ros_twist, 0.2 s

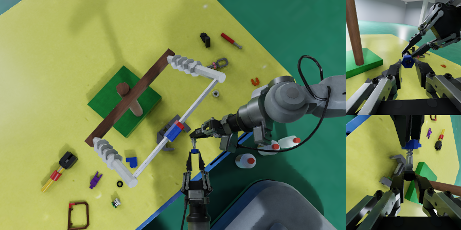R 485 -19 158, 35 61 -71, 57 47 68, 20. L 442 20 166, 75 -64 -15, -61 -76 20, 23. Camera 463 91 957, 14 -13 -98, -67 -74 0

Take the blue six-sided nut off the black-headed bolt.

right_twist: {linear: {x: 0.000, y: 0.000, z: 0.000}, angular: {x: 0.00, y: 0.00, z: 0.00}}
right_gripper: {position: 0.000}
left_twist: {linear: {x: -0.002, y: -0.001, z: 0.001}, angular: {x: -1.51, y: 1.30, z: 0.30}}
left_gripper: {position: 0.000}
